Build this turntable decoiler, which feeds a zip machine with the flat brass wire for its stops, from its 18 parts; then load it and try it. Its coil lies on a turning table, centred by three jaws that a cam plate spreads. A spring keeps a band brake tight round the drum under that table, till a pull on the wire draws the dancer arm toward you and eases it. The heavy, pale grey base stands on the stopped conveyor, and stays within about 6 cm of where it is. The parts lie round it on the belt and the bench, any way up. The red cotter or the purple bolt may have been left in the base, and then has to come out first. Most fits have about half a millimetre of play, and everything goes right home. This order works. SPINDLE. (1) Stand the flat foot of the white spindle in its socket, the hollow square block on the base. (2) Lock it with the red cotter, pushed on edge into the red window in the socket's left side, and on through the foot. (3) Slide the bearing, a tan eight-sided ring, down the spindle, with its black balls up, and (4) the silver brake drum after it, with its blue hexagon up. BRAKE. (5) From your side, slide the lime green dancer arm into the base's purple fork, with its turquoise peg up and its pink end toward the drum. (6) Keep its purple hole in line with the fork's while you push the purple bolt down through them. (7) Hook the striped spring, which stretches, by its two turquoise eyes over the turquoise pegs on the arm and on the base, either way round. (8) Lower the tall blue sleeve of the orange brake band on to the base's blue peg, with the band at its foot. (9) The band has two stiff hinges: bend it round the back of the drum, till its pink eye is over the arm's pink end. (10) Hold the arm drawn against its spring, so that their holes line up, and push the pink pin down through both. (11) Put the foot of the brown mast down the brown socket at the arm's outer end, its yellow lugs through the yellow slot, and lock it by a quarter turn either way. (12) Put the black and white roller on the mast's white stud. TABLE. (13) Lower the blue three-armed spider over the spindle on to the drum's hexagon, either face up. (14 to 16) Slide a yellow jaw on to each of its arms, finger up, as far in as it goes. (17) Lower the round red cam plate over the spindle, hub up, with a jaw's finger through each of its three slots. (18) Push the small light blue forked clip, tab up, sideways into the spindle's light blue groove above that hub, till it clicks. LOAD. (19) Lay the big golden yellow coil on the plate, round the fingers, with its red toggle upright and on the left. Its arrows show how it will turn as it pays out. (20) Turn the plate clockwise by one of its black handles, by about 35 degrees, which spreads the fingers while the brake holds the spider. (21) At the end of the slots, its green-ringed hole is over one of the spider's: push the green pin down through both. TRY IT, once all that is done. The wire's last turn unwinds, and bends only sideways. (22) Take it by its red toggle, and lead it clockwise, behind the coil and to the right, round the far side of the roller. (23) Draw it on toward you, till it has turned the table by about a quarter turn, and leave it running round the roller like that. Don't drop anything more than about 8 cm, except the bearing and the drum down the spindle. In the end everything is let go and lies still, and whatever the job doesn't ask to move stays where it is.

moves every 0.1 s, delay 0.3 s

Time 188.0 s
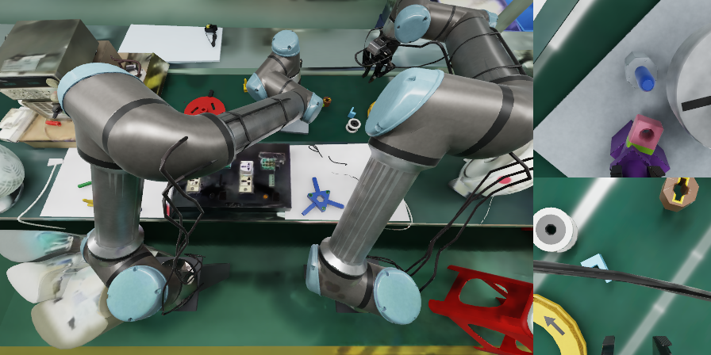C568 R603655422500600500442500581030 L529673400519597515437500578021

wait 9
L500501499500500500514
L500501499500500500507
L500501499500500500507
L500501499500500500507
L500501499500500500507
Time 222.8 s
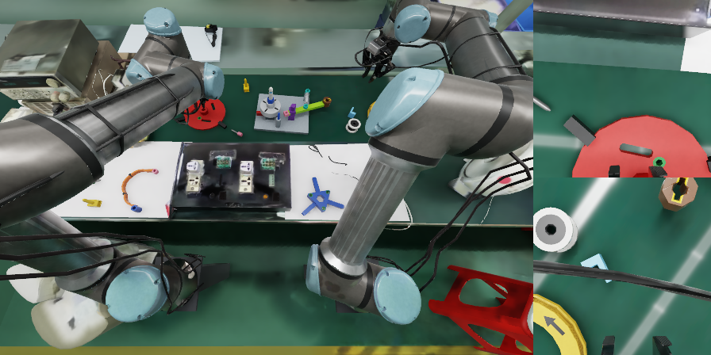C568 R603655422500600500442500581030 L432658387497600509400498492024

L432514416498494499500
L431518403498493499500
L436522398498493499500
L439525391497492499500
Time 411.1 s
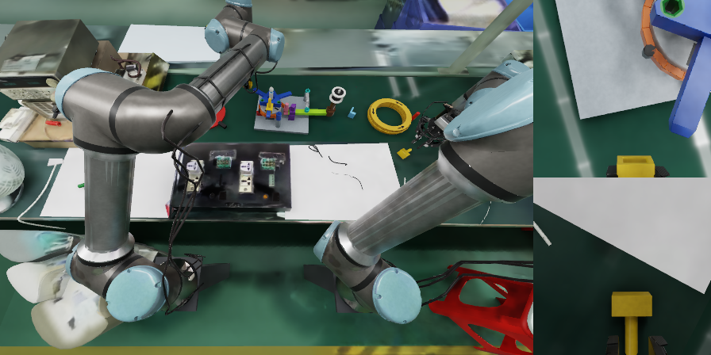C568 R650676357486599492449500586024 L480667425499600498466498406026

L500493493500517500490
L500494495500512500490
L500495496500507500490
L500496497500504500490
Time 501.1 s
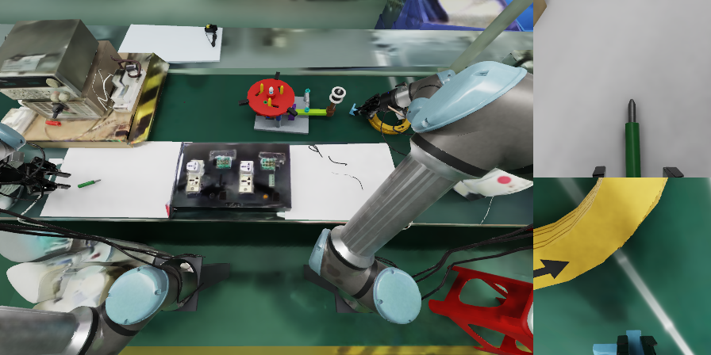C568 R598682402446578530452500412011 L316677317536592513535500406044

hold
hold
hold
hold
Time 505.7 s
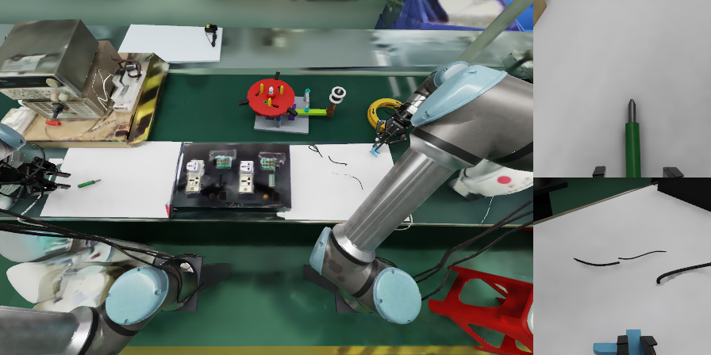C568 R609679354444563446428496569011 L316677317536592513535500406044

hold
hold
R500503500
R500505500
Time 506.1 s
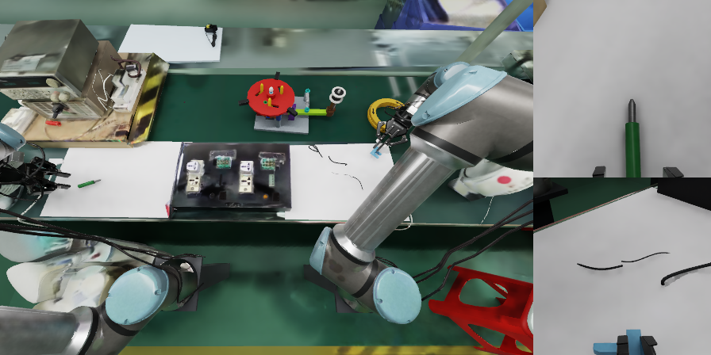C568 R610679353444562444429499570011 L316677317536592513535500406044

R500507500
R500508500
R500507500
R500506500
R500506500
R500506500
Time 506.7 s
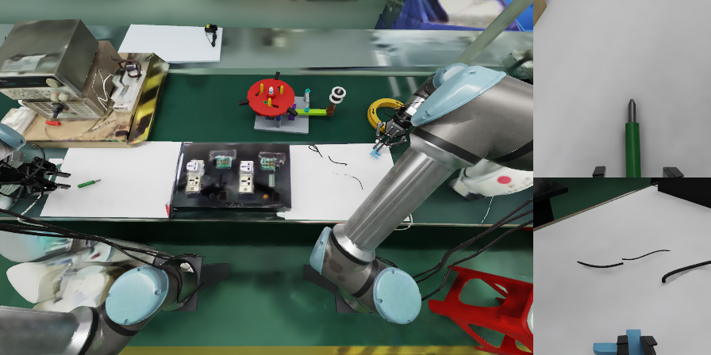C568 R610681353444562444429499570011 L316677317536592513535500406044

R500506500
R500506500
R500506500
R500505500
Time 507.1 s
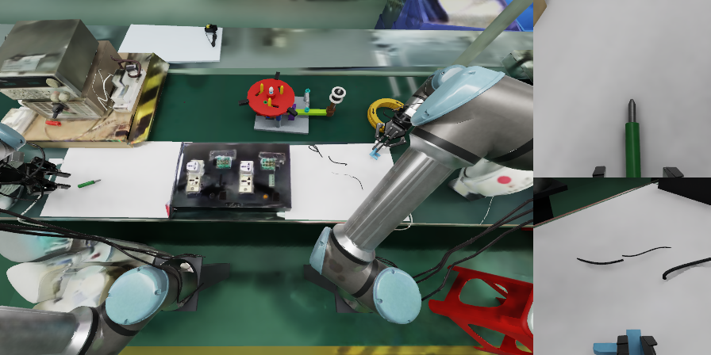C568 R610682353444562444429499570011 L316677317536592513535500406044

R500504501
R500504501
R500504501
R500505501
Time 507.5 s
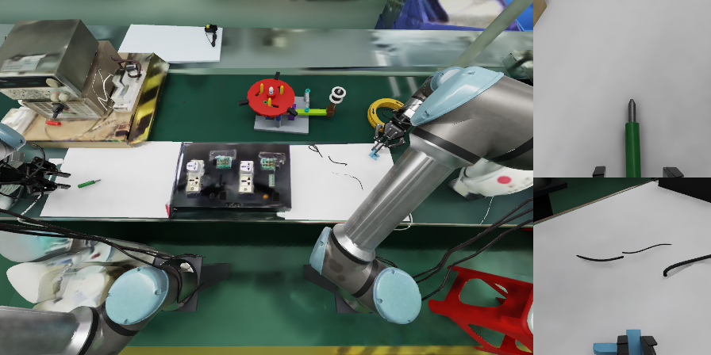C568 R610683353444562444429499570011 L316677317536592513535500406044

R500505500
R499505500
R499505500
R499505500
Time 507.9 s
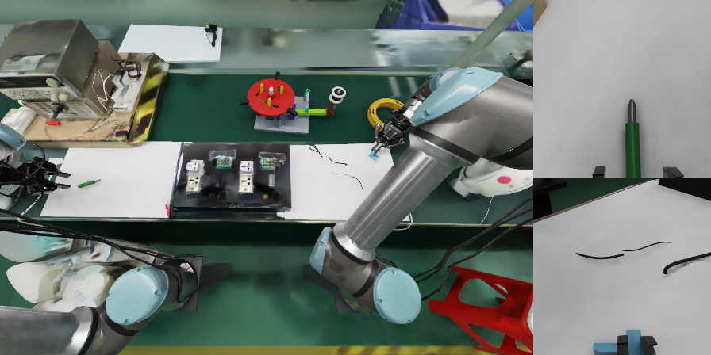C568 R610684353444562444429500570011 L316677317536592513535500406044

R500503500
R500502501
R500502501
hold
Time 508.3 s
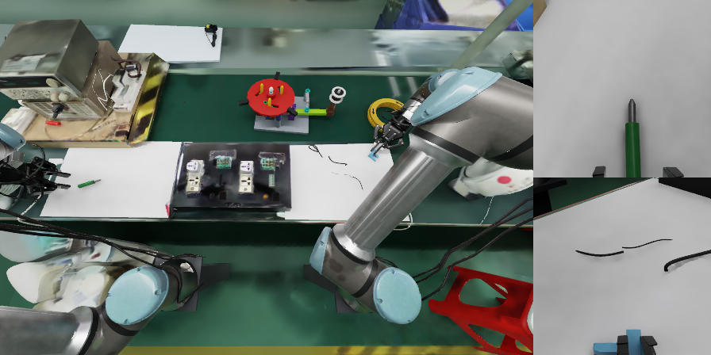C568 R610685353444562444429499570011 L316677317536592513535500406044

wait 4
R500501500500500500514
R500501500500500500514
R500501500500500500514
R500501500500500500514
R500501500501500500510
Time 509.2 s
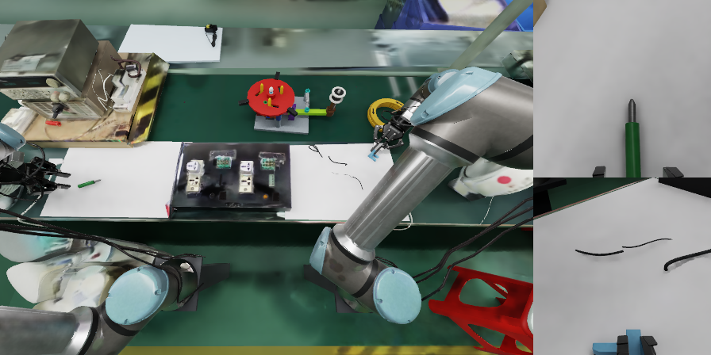C568 R610686353444562444429500570011 L316677317536592513535500406044

hold
hold
hold
hold
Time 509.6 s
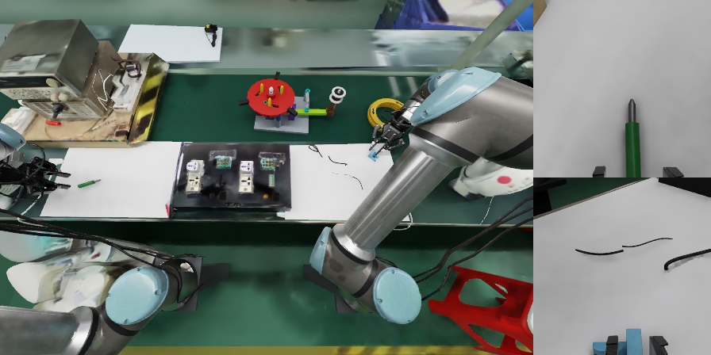C568 R610686353444562444429500570025 L316677317536592513535500406044

R500498501
hold
hold
hold
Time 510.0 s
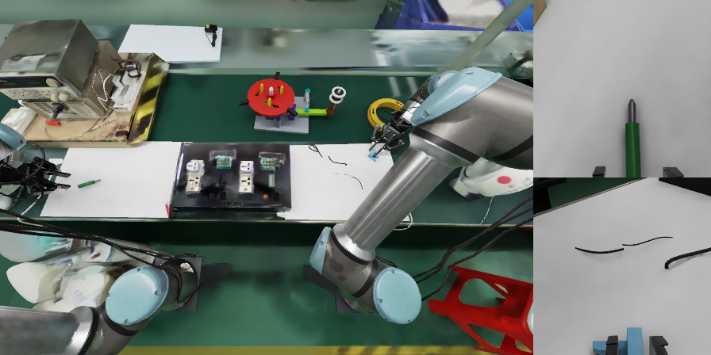C568 R610686353444562445429499570025 L316677317536592513535500406044

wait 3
R502495503
R505490505
R507486507
R508483508
R509482508
R508486507
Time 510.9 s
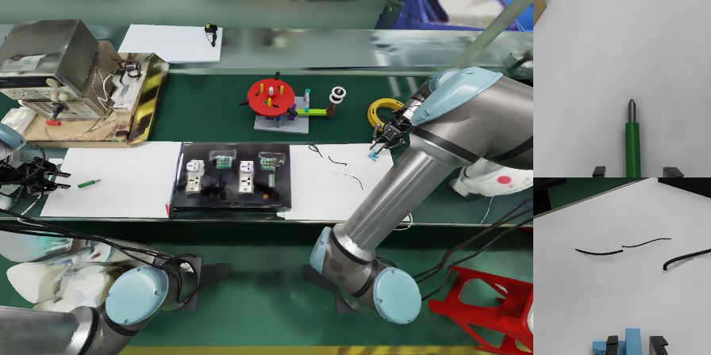C568 R610685353444562445429499570025 L316677317536592513535500406044

R506485504
R503483502
R502481501
R501479500
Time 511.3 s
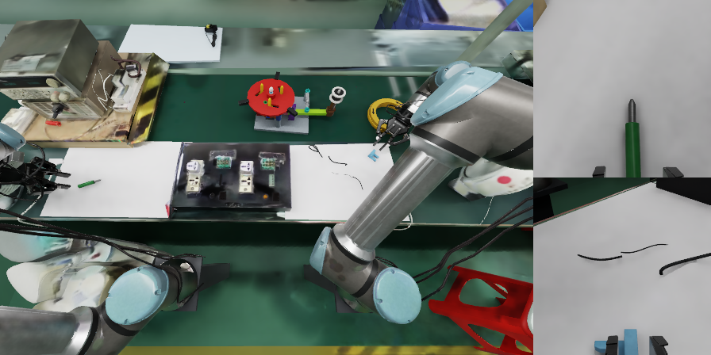C568 R612680356444562445429499570025 L316677317536592513535500406044

R501477500
R501477500
R501476500
R501476500
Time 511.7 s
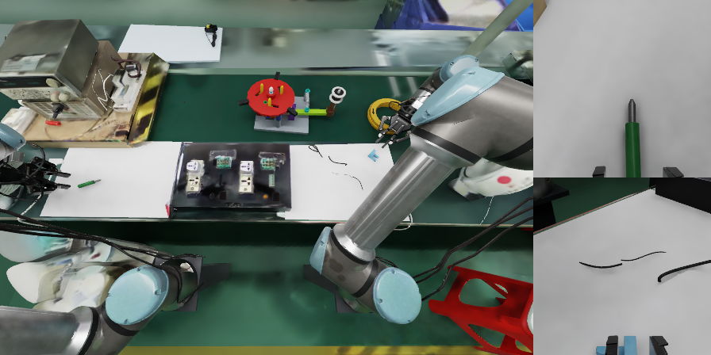C568 R613676356444562445429499570025 L316677317536592513535500406044

R500475499
R500481499
R500481499
R500481500
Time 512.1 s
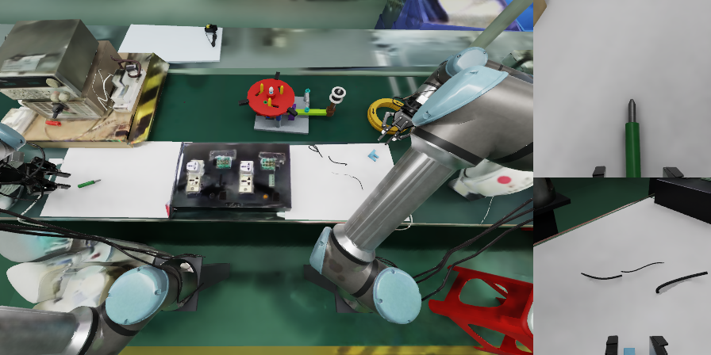C568 R613670356444562445429499570025 L316677317536592513535500406044

R501480500
R501484500
R501489500
R501494500
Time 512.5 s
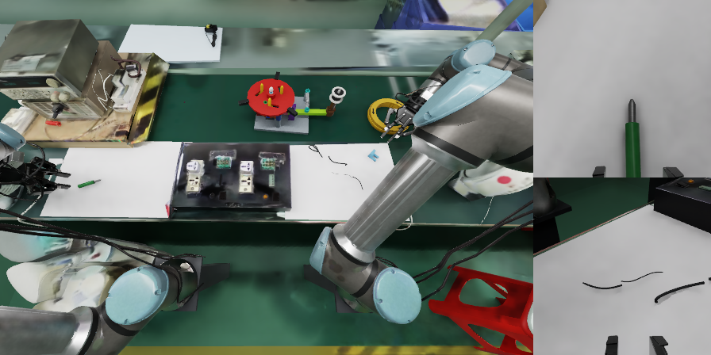C568 R613665356444562445429499570025 L316677317536592513535500406044

R500497499
hold
hold
hold
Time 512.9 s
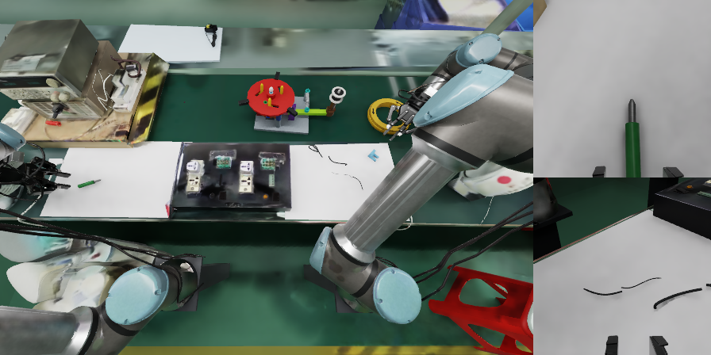C568 R613662356444562445429499570025 L316677317536592513535500406044

hold
hold
hold
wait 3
R500501501
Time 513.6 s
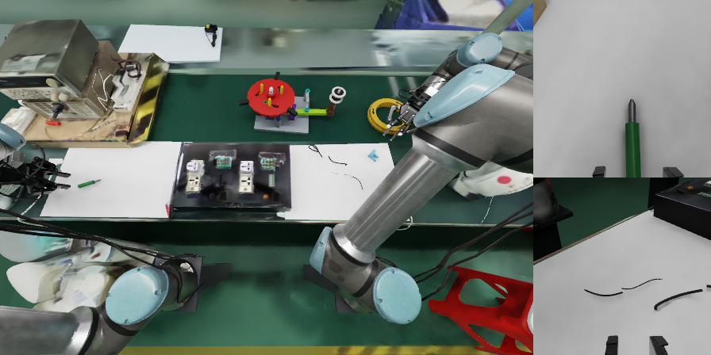C568 R613662356444562445429499570025 L316677317536592513535500406044

R500503501503497500500
R500507501508494501500
R500511501514489501500
R499514501520484502500
R499518501525479502500
R499521501529474502500
R499522501532470502500
R499523500534466501500
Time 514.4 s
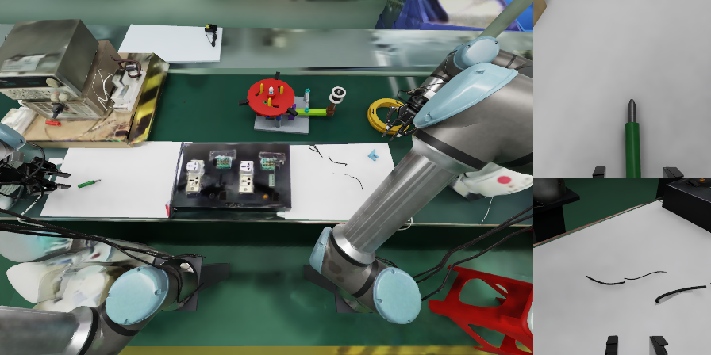C568 R613665356448567447424491564025 L316677317536592513535500406044

R498522500535462501500
R498521500536459499500
R497519500536456498500
R497516499535455496500
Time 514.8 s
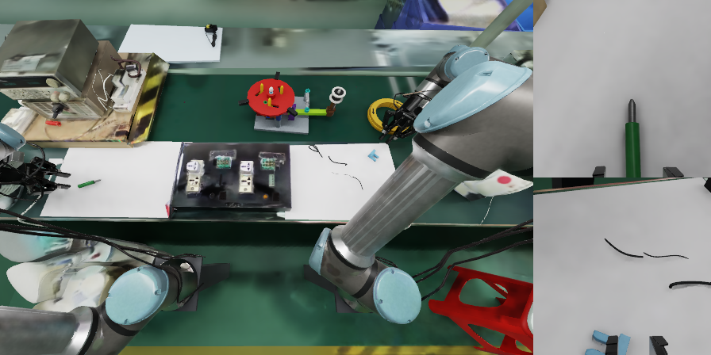C568 R613670356458579455412476540025 L316677317536592513535500406044

R496513498533454495500
R496510497530454493500
R495507496528456491500
R495504495525458490500
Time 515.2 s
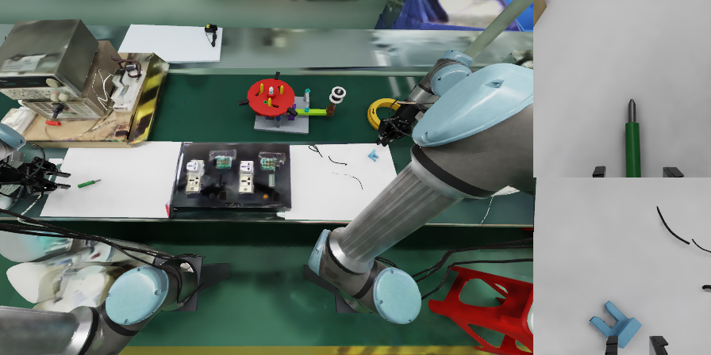C568 R612675356472591469404471499025 L316677317536592513535500406044

R494501494522461490500
R494499494519465490500
R494498494515470491500
R495498495512476492500
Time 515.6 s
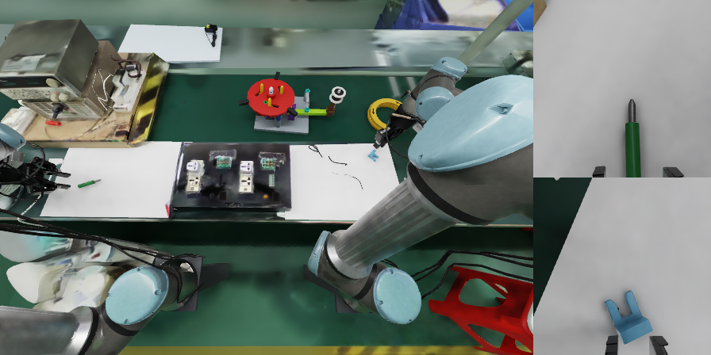C568 R611677355487598485411482458025 L316677317536592513535500406044

R496498496508482494500
R498499497505489496500
R499499498503493497500
R499499499502497499500
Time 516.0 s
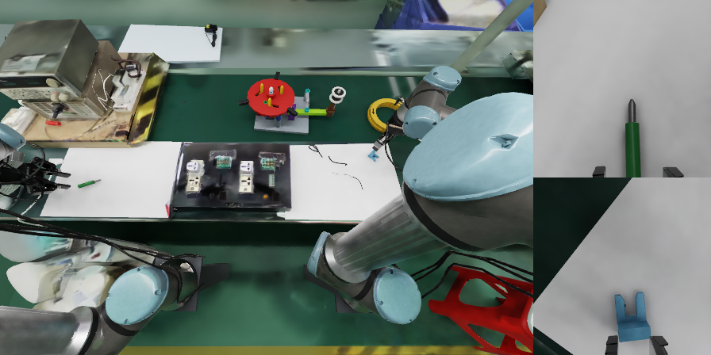C568 R610677354497600497425496435025 L316677317536592513535500406044

hold
hold
hold
hold
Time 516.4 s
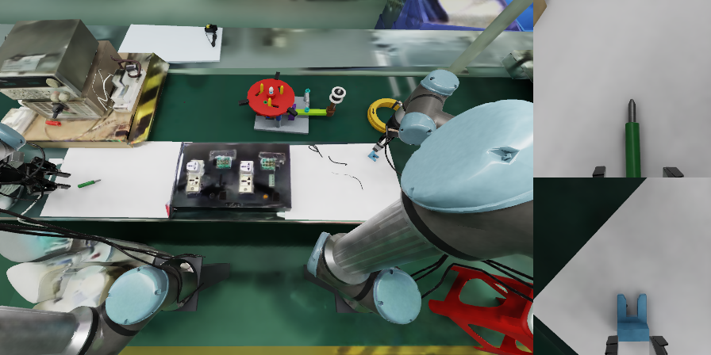C568 R610677353500600500429500429025 L316677317536592513535500406044

hold
hold
R501505500500500500515
R501510499500500500515
R502514499500500500515
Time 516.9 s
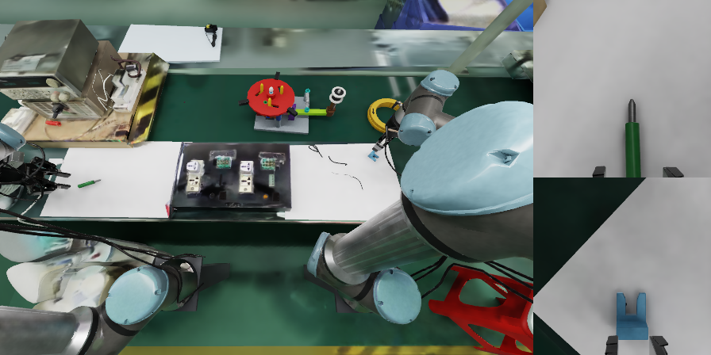C568 R609677353500600501430500429025 L316677317536592513535500406044

R501517498499500500515
R501517498499500500505
R501516498
R501515498
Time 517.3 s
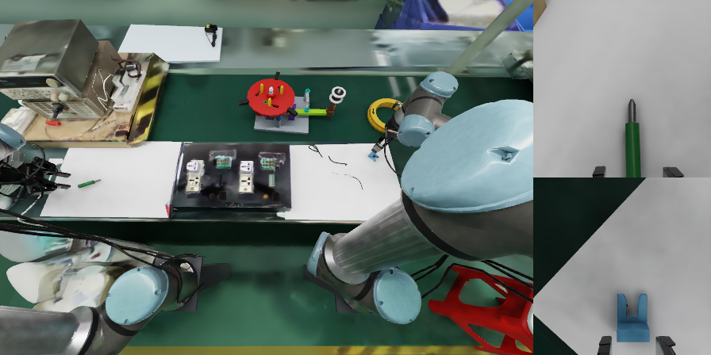C568 R610678353500600501430501429037 L316677317536592513535500406044

R502514498
R501513498
R501512499
R501511499
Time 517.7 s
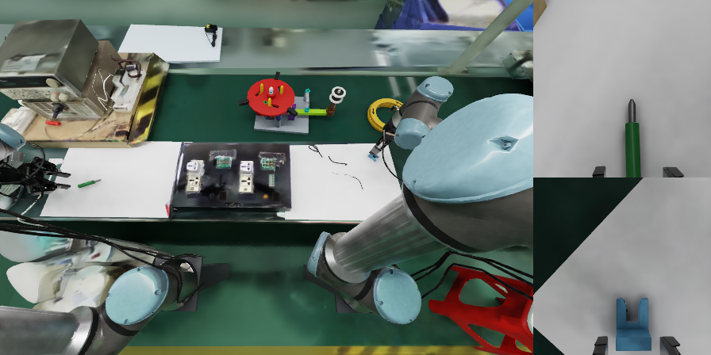C568 R610682353500600500430500429040 L316677317536592513535500406044

R501510499
R500509499
R500508499
R500507499
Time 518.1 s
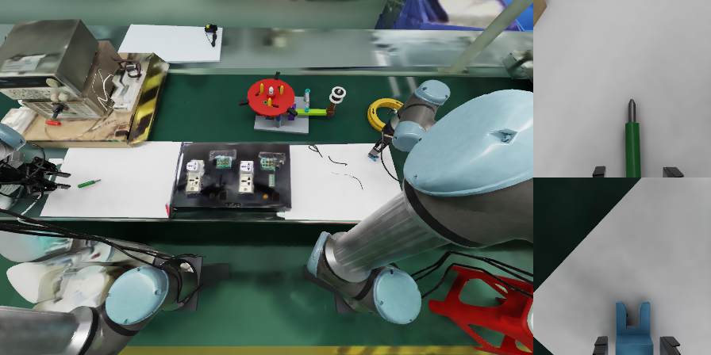C568 R610684353500600500430500429040 L316677317536592513535500406044

R500507499
R500506499
R500506499
R500506499
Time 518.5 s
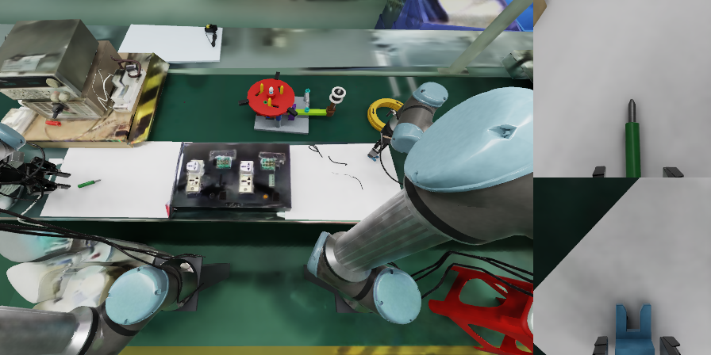C568 R610686353500600500430500429040 L316677317536592513535500406044

R501506500
R501506500
R501506500
R500506499
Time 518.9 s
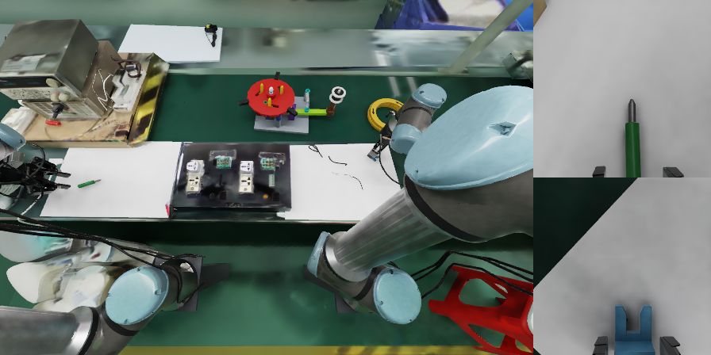C568 R610687353500600500430500429040 L316677317536592513535500406044

R500506499
R500506499
R500505499
R500504499500500500460
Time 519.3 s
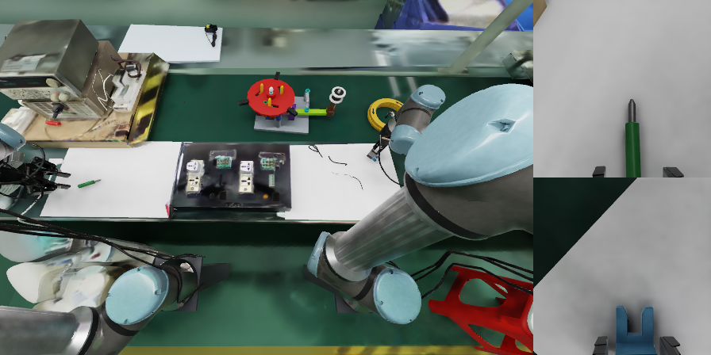C568 R610688353500600500430500429040 L316677317536592513535500406044

R500503499500500500460
R500502499500500500460
R500502500
R500501500500500500471
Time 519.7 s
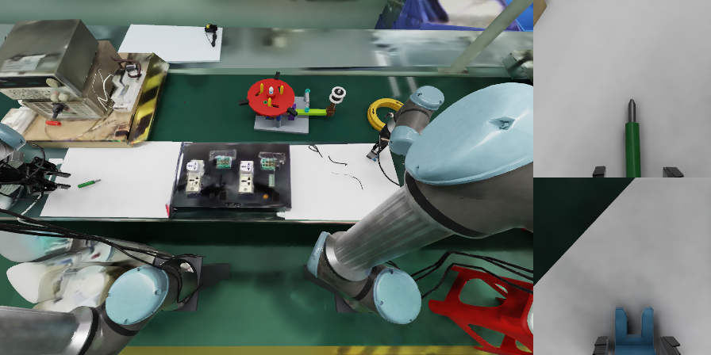C568 R610689353500600500430500429040 L316677317536592513535500406044

R500501500500500500472
R500501500500500500472
hold
hold
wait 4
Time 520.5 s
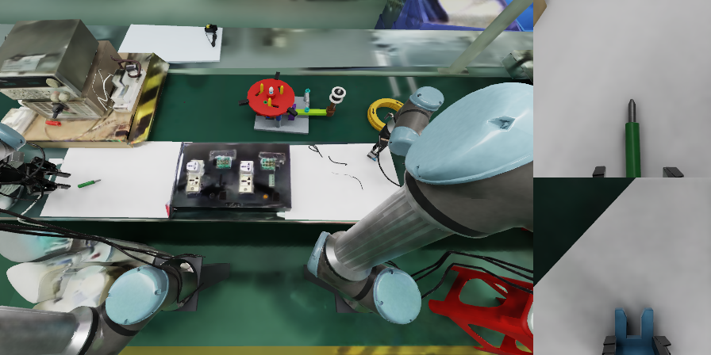C568 R610689353500600501430501429029 L316677317536592513535500406044

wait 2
R500495499
R500489499
R500484499
R500478500
R501475501
R500479501
R500484501
R500490501
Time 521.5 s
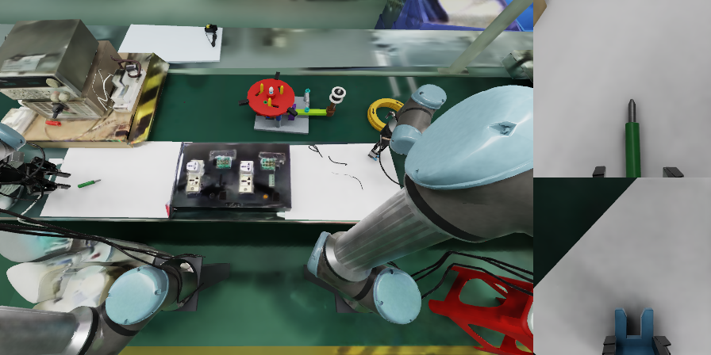C568 R610686352500600500430500429028 L316677317536592513535500406044

R500493501
R500496501
R500497501
R500498501
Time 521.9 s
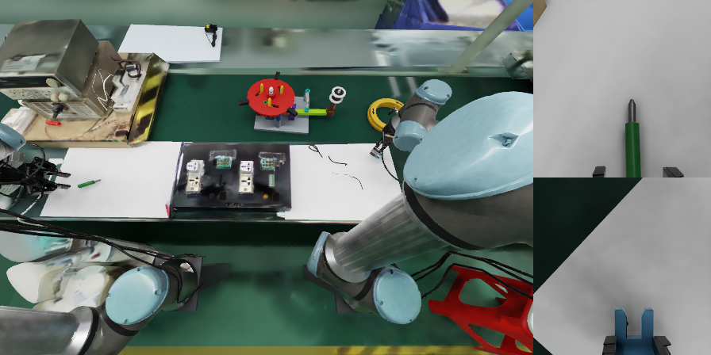C568 R610683352500600500430500429028 L316677317536592513535500406044

hold
hold
hold
hold
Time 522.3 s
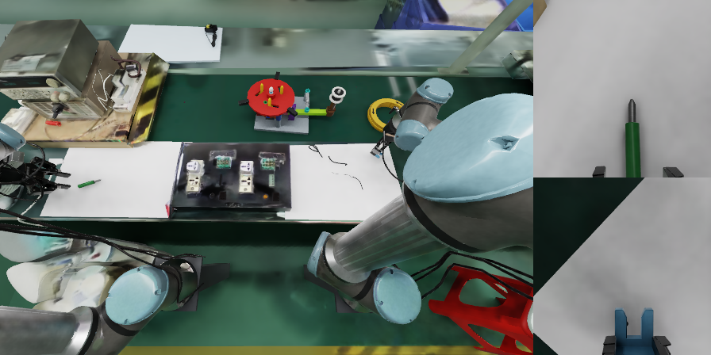C568 R610682352500600501430500429028 L316677317536592513535500406044

hold
R499499502
R494494508500503500490
R487486516500506500490
R477475526500511500490
R466464535500515500490
R454454542500519501490
R443444546500522501490
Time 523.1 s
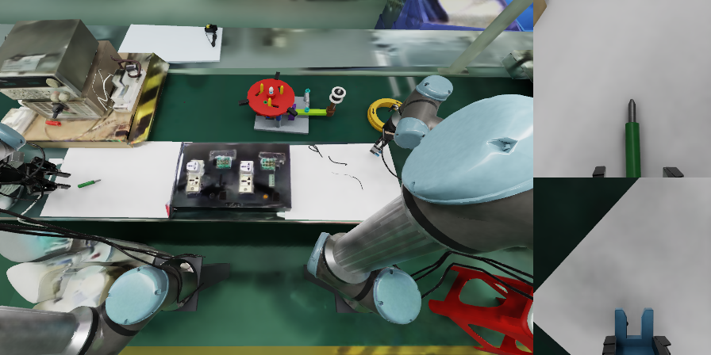C568 R609680354500600501428501430028 L316677317536592513535500406044

R433436547500524501490
R424429546500525501490
R418426541500526500490
R415424535500526500490
